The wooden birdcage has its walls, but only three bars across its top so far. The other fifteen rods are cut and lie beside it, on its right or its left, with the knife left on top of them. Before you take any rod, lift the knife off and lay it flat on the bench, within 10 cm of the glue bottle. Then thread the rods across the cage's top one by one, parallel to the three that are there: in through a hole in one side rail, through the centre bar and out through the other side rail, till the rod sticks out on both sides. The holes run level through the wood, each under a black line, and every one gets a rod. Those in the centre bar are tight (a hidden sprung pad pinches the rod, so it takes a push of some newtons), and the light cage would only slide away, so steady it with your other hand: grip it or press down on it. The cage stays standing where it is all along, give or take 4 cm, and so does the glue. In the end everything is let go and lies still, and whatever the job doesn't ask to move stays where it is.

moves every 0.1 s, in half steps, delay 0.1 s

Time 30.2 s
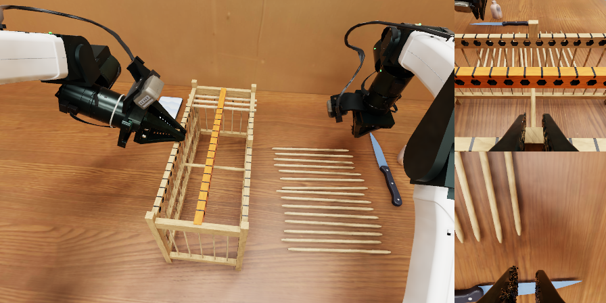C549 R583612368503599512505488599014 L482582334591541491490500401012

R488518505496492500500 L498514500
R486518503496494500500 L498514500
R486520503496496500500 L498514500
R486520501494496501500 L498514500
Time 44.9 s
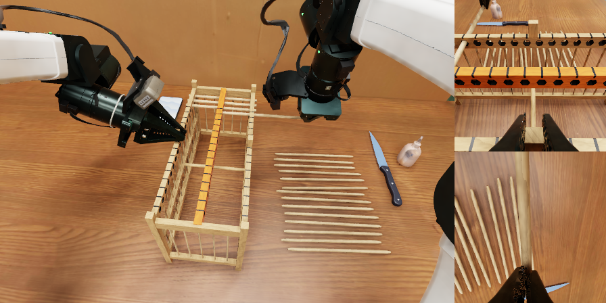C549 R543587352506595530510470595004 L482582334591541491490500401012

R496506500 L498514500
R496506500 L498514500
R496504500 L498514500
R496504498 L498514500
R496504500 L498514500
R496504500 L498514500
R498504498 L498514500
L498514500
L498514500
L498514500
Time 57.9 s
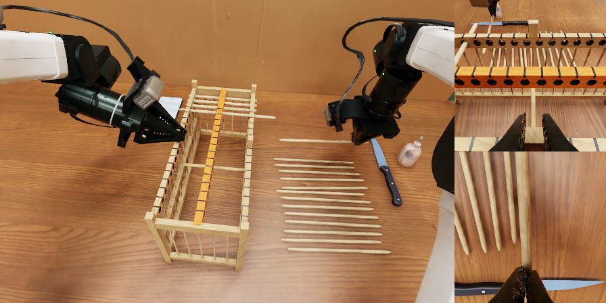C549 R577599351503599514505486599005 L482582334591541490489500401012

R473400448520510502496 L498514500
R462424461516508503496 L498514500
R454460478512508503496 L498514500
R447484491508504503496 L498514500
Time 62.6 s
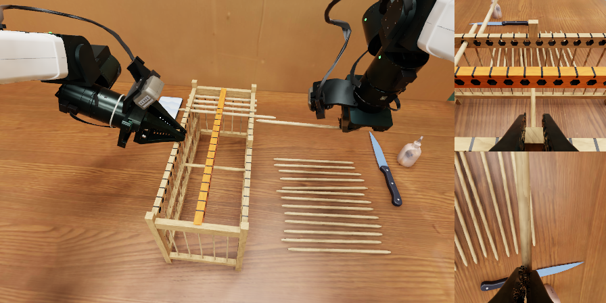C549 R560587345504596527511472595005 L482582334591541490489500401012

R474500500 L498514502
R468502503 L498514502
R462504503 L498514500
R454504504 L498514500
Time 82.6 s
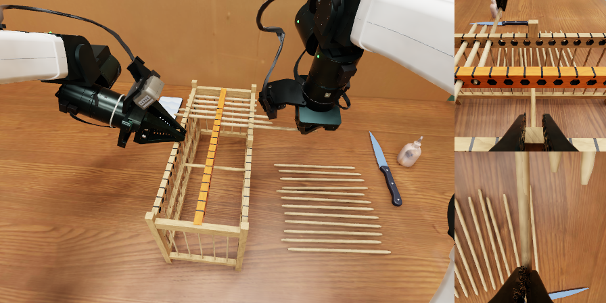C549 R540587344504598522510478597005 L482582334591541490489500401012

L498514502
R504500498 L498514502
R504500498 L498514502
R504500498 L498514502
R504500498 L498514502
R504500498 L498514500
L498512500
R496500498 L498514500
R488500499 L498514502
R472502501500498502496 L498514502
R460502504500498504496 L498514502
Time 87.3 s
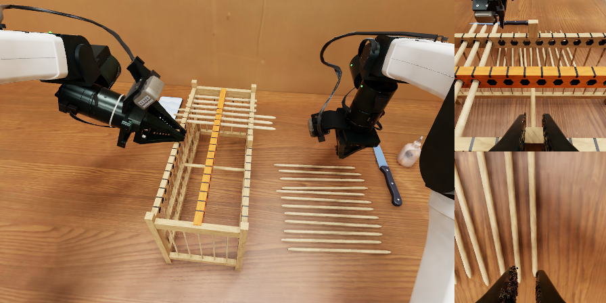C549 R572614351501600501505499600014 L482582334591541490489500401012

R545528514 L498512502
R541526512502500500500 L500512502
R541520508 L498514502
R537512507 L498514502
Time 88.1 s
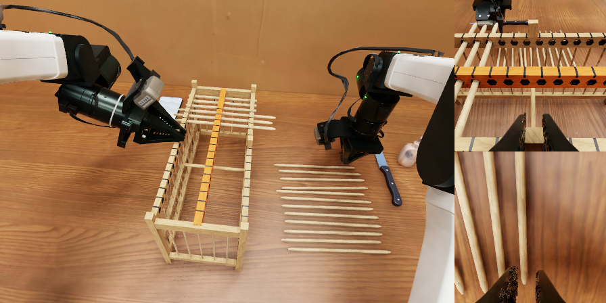C549 R576621354500600502502498600014 L482582334591541490489500401012

R519522492 L500512502
R519522490496504500500 L498514502
R519516490496504500500 L498514502
R519510490 L498514502
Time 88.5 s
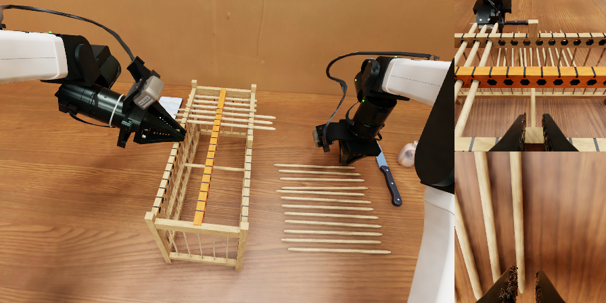C549 R576624353500600501502499600014 L482582334591541490489500401012

R519504492 L498512502
R520504494 L498512502
R519504492 L498512502
R518502494 L500512502
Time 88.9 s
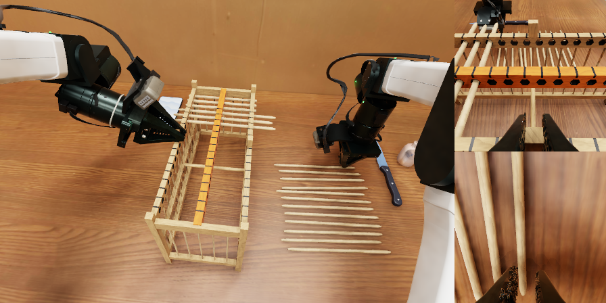C549 R577624353500600501503499600014 L482582334591541490489500401012

R510502495 L500514502
L498512502
L498512502
L498514502
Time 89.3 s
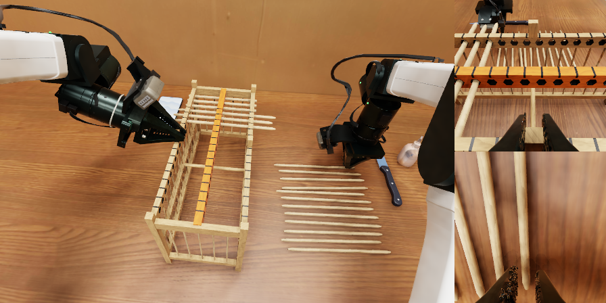C549 R578625352500600500504500600014 L482582334591541490489500401012

L498512502
L498512502
L498514502
R500506500 L498514502
R500512498498500500500 L500512502
R500510498 L498512502
R500514498496500500500 L498514502
R500514498 L498514502
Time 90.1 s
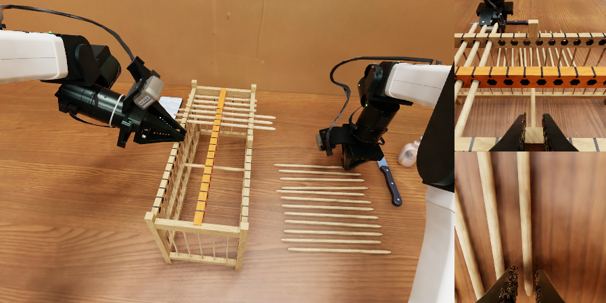C549 R578627352500600499504501600014 L482582334591541490489500401012

R502512500 L498512502
R502504502 L498512502
L498512502
L500512502
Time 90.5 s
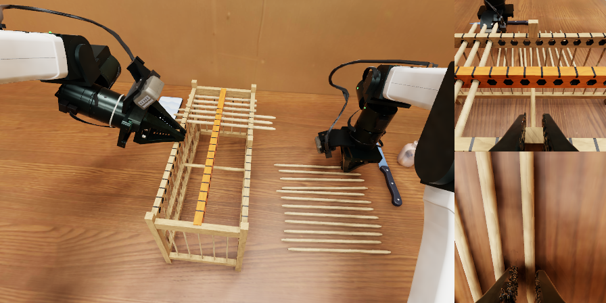C549 R578628352499600498504502600014 L482582334591541490489500401012

L498514502
L498512502
L500512502
L500514502
L498514502
L498512502
L498512502
L498512502
L498512502
L498512502
R500500502500500500486 L498512502
R500500502500500500486 L500512502
L498512502
L498512502
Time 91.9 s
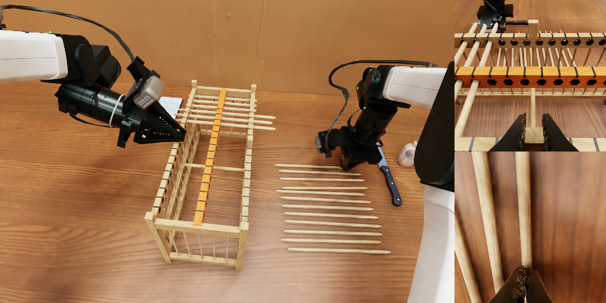C549 R578628352500600499503501600004 L482582334591541490489500401012

L498512502
R501478508504500498496 L498514502
R503458514510500497496 L500512502
R506436518516500497496 L498512502
R506416520522500494496 L498512502
R500390500522502496496 L498512502
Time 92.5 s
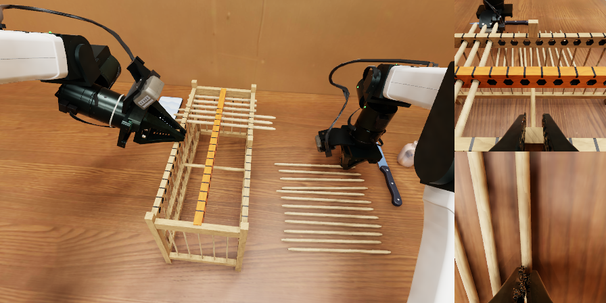C549 R578627353500600500503500600005 L482582334591541490489500401012

R494368480520504496496 L498512502
R488356453514506499496 L498512502
R484360433508508499496 L498514502
R481364427508510499496 L498512502
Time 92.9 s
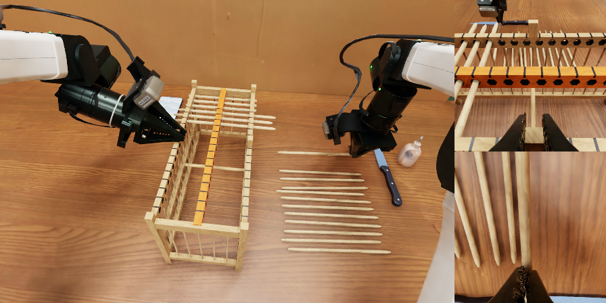C549 R577608348501600505504495600005 L482582334591541490489500401012

R481366425508512501496 L498514502
R472386440510510501496 L498512502
R462408453512510501496 L498512502
R453442472512508501496 L498514502
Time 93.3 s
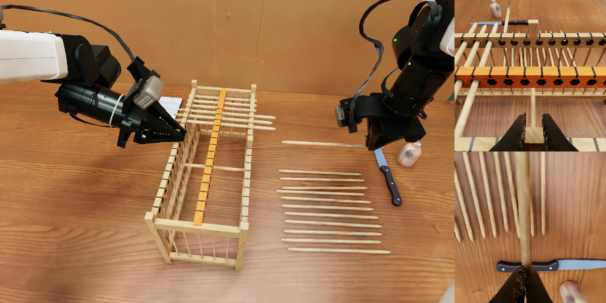C549 R575591339502600508508492599004 L482582334591541490489500401012

R444466481510506501496 L498512502
R449478487510504501496 L498514502
R465480487508506501496 L498512502
R473474490510506499496 L498512502
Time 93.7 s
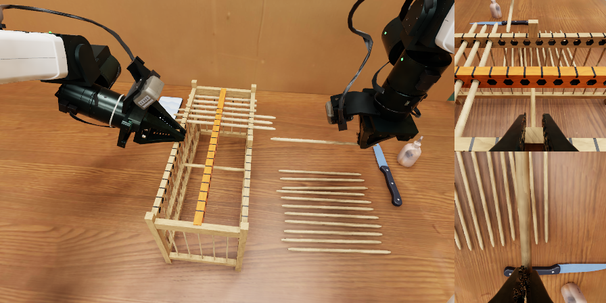C549 R568590337501600509508491599004 L482582334591541490489500401012

R473472492510506499496 L498512502
R473472492510506499496 L498514502
R479474492510506499496 L498514502
R481476492510506499496 L498514502
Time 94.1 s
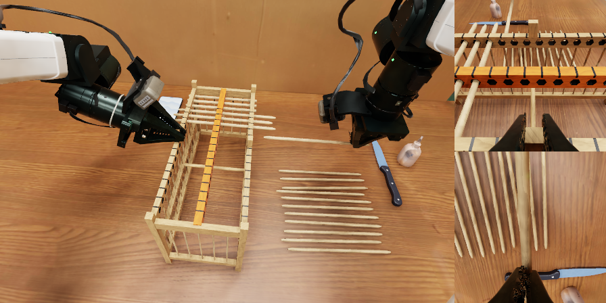C549 R565590338501599510509490599004 L482582334591541490489500401012

R479474490510506497496 L498512502
R475474490510506497496 L500514502
R481474492508506497496 L498512502
R489474491508506499496 L498512502
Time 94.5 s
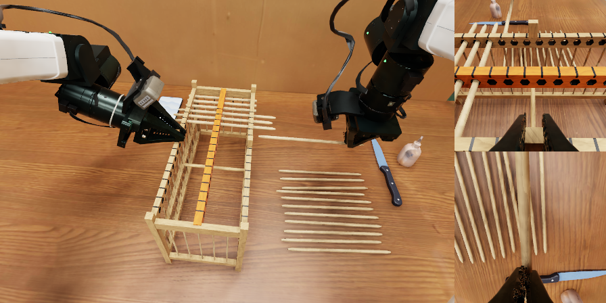C549 R562590338501599511510489599004 L482582334591541490489500401012

R495474490508504499496 L498514502
R495474490508504499496 L498512502
R495474490508502499496 L498512502
R497474490508502497496 L500514502
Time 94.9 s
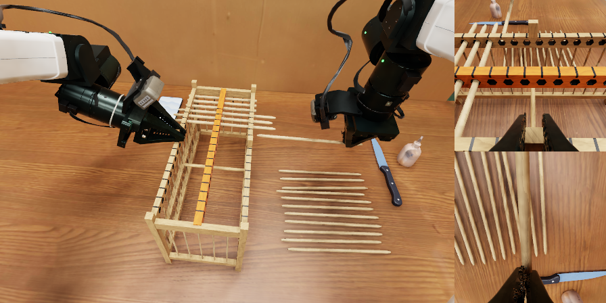C549 R562590338501599512511488599005 L482582334591541490489500401012

R497478492506502497496 L498512502
R497488494 L498512502
R498500496 L498512502
R498504496 L498512502
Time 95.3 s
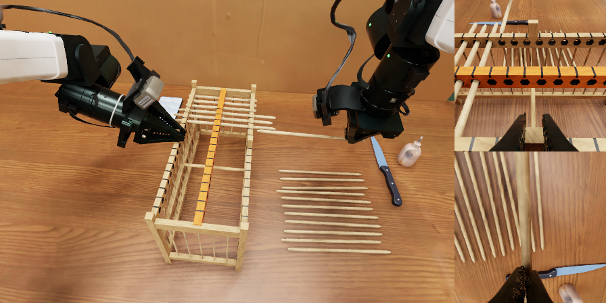C549 R562587337502599515512485598005 L482582334591541490489500401012

L498512502
L498512502
L498514502
L498512502
L498512502
L498512502
L500514502
L498512502
L498512502
L498514502
L498514502
L498514502
L498514502
L498512502
L498512502
L498514502
L500512502
L498514502
L498512502
R498500500500502502496 L498512502
R496500500500502504496 L498512502
L498512502
L498512502
L498512502
L498514502
L498512502
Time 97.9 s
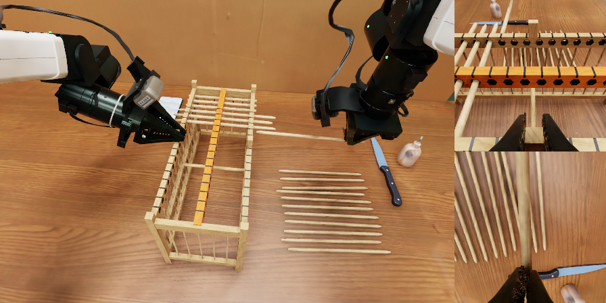C549 R561587337502599514513485598005 L482582334591541490489500401012

L498512502
L498514502
L498512502
L500512502
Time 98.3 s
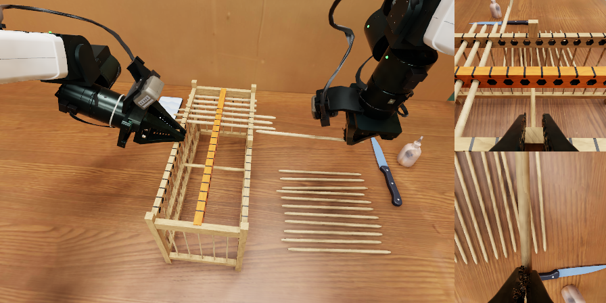C549 R561587337501599515513485598005 L482582334591541490489500401012

L498514502
L498512502
L498512502
L498512502
R500500500 L498512502
R498500500 L498512502
R492500501500496500496 L498512502
R484500501 L498512502
R478500502 L498514502
R472500503 L498514502
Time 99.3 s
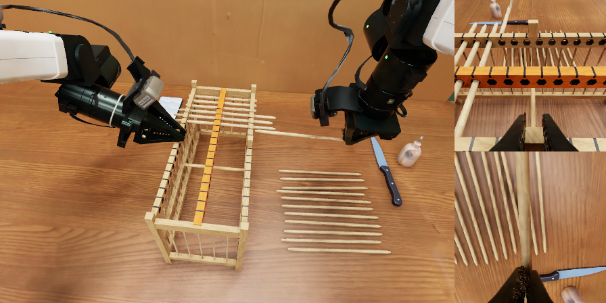C549 R560587337501599515512485598005 L482582334591541490489500401012

R466500503 L498512502
R458502506500498498496 L498512502
R450502507 L498512502
R447502509500498498496 L498512502
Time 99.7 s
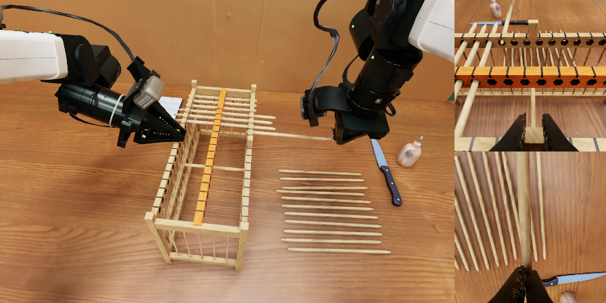C549 R554587337502599515512485598005 L482582334590541490489500401012

R447504511 L498514502
R449504513 L498512502
R461504514 L500512502
R463504515 L498512502
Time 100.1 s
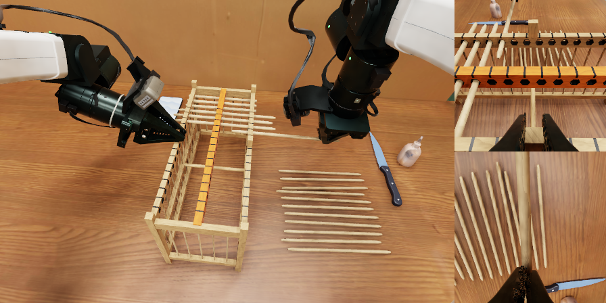C549 R548587337503599516513484598005 L482582334590541490489500401012

R463506515 L498512502
R463506515 L498512502
R471506515 L500512502
R473506514 L498512502
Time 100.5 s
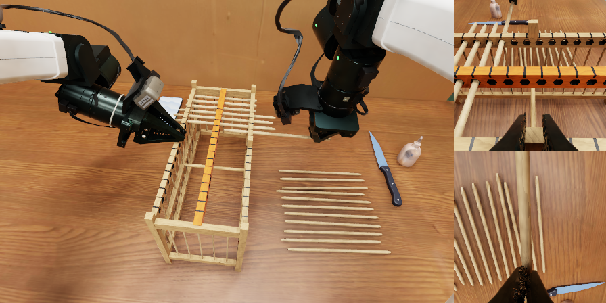C549 R544587338503599516512484598005 L482582334590541490489500401012

R471506515 L498514502
R469506515 L500512502
R469506513 L498514502
R477506512 L498512502
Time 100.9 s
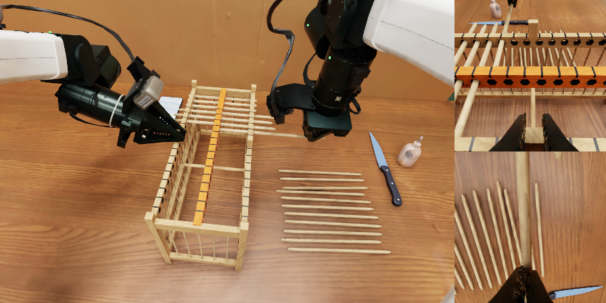C549 R542587338503599516512484598005 L482582334590541490489500401012

R483506512 L500512502
R485504511 L500512502
R485504511 L498514502
R485504513 L498512502
R485504513 L498512502
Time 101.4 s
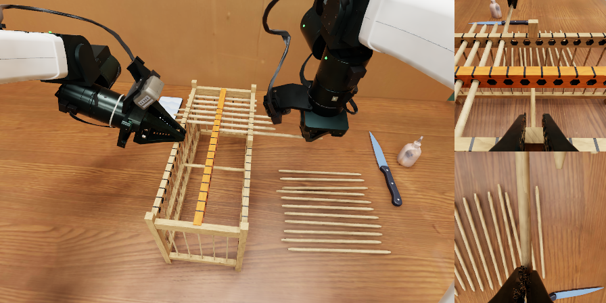C549 R541587339503599516511484598005 L482582334590541490489500401012

R489504511 L500514502
R492506505 L498512502
R494506505 L498512502
R494506503 L498512502
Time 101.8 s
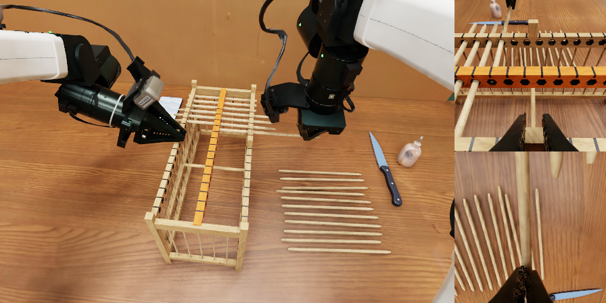C549 R540587339503599515511485598004 L482582334590541490489500401012

R494506503 L498512502
R496506500 L498514502
R496504500 L500512502
R498504500 L498514502
R498504500 L498514502
R498504500 L500512502
L498512502
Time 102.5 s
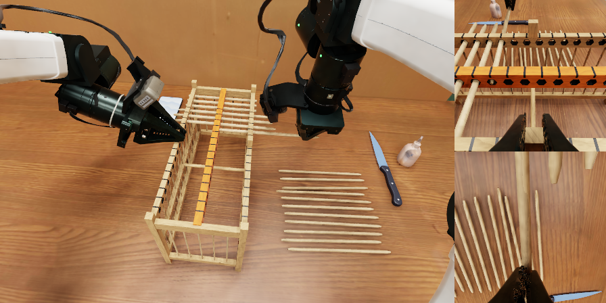C549 R540587340502599515510485598004 L482582334590541490489500401012

L498514502
R504502498 L498512502
R504500498 L498512502
R504500498 L498512502
L498514502
R504500498 L500514502
R496500498 L498512502
R488502499500500500496 L498512502
R472502501500498502496 L498512502
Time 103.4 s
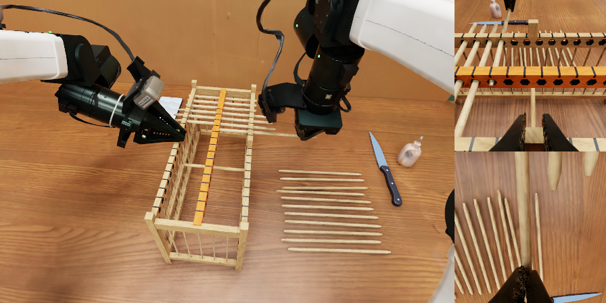C549 R539587340502599515510485598005 L482582334590541490489500401012

R460502504500498504496 L498512502
R452500504 L498514502
R448500507 L500512502
R446500505 L498514502
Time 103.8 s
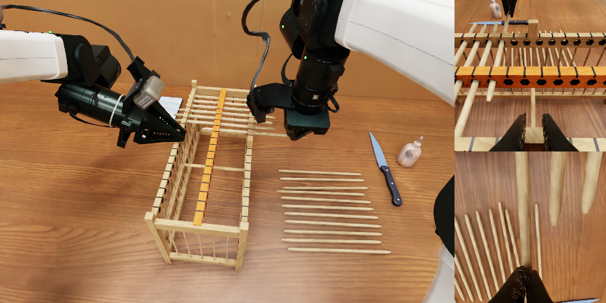C549 R532588340502599516509484598005 L482582334590541490489500401012

R448498505 L498514502
R446498505 L498512502
R446500505 L498512502
R444500505 L498512502
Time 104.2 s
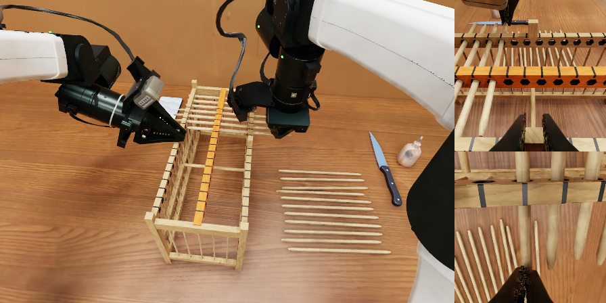C549 R525588341502599515509484598005 L482582334590541490489500401012

R442500505 L500514502
R448500507 L498512502
R456500506 L498512502
R470500505 L498512502
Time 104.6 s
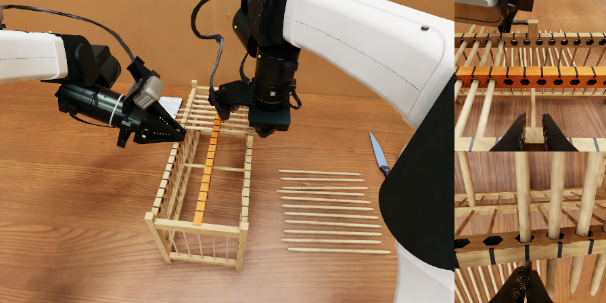C549 R518588342503599515510485598005 L482582334590541490489500401012

R480500504 L498512502
R500498502500498504514 L500512502
R516498501500498504510 L500512502
R546498496498500502506 L498512502
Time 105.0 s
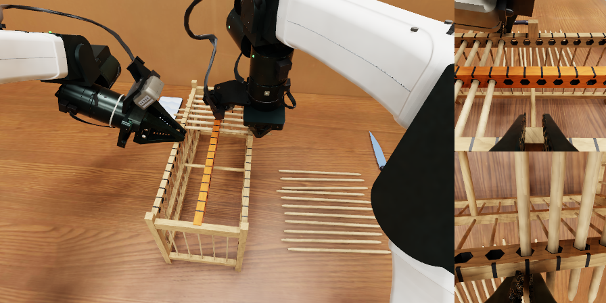C549 R517588342502599516510484598015 L482582334590541490489500401012

R575496489498500498500 L498512502
R585486490 L498512502
R594480499506498499500 L500512502
R595484503506496499500 L498514502
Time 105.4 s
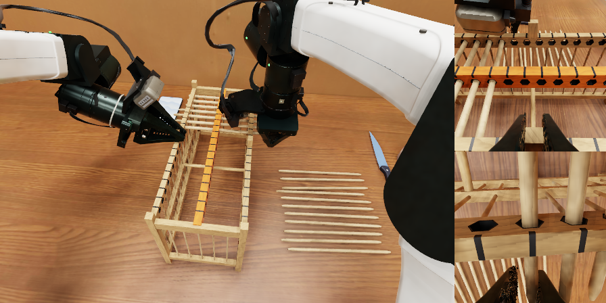C549 R528592341503599511511489599014 L482582334590541490489500401012

R595496503502494500500 L498512502
R595508503500494500500 L498512502
R591514504500492500500 L498512502
R587516504500492500500 L498512502
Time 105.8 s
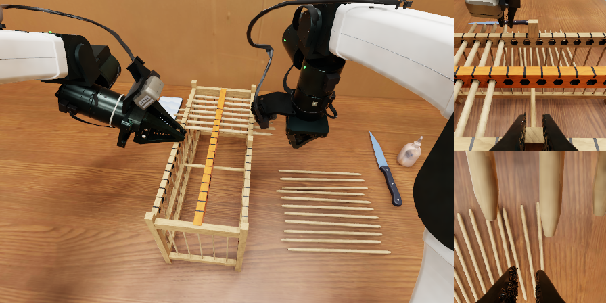C549 R542597343502600509511491599014 L482582334590541490489500401012

R587518504498492500500 L500514502
R587524504496492500500 L498514502
R587532504494492499500 L498514502
R589544504492492499500 L500512502
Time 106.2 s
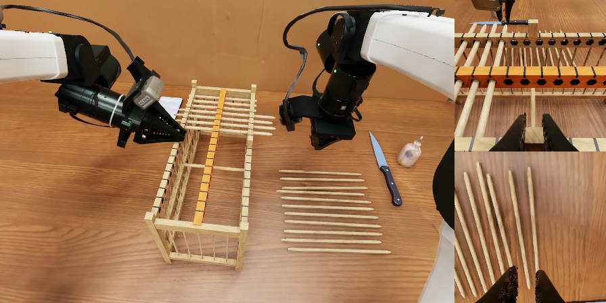C549 R553599345501600509510491599014 L482582334590541490489500401012

R589548502490492499500 L498512502
R589544502492492499500 L498514502
R587542502492492501500 L498512502
R587538506494492501500 L498512502
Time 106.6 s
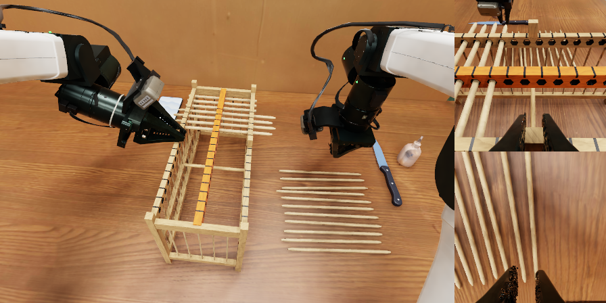C549 R566608345501600503509496600014 L482582334590541490489500401012

R585532510496492500500 L498512502
R564514514500492500500 L500512502
R547516514504492498500 L500514502
R539520512504494498500 L498512502
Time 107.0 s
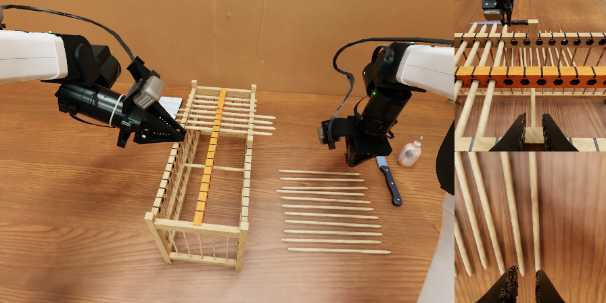C549 R576615347500600501507499600014 L482582334590541490489500401012

R535528507 L498512502
R532532499 L498512502
R534526495 L500512502
R529520491 L500512502
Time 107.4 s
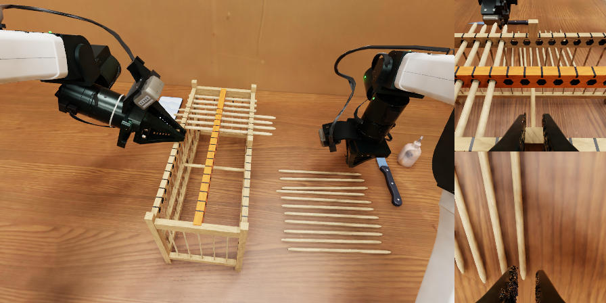C549 R577619349500600502505498600014 L482582334590541490489500401012

R525520488 L498514502
R519522486 L498514502
R519524486 L498512502
R519524486 L498512502
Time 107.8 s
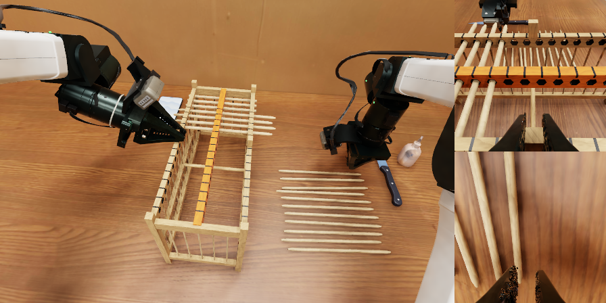C549 R578622349500600502505497600014 L482582334590541490489500401012

R519522486 L500512502
R517516484 L500512502
R519510486 L498512502
R519506486 L498512502
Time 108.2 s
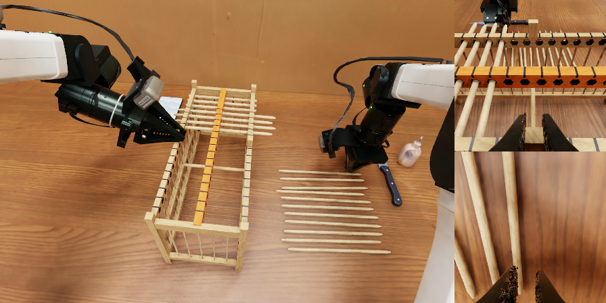C549 R578624349500600502505498600014 L482582334590541490489500401012

R519504488 L498514502
R519504488 L498512502
R519504488 L500512502
R515506489 L500514502
R507504491 L498514502
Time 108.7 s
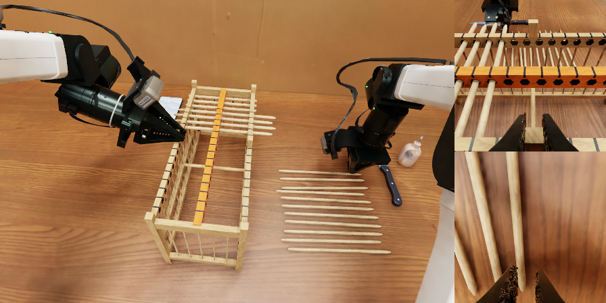C549 R580624348500600501505499600014 L482582334590541490489500401012

R502500496 L498512502
L498512502
L498512502
L500512502
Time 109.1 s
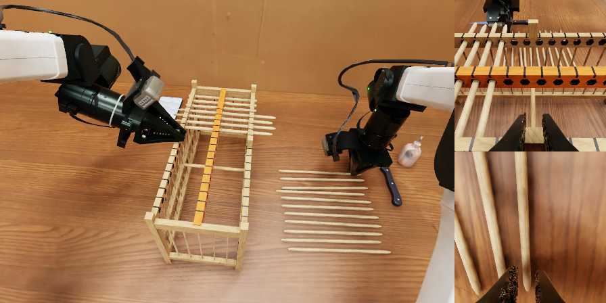C549 R580625347500600501505499600014 L482582334590541490489500401012

L498514502
R502504500498500500500 L498512502
R502510500 L498512502
R502510500 L500514502
R502514500 L498514502
R502516500496500500500 L498512502
R500516496 L498512502
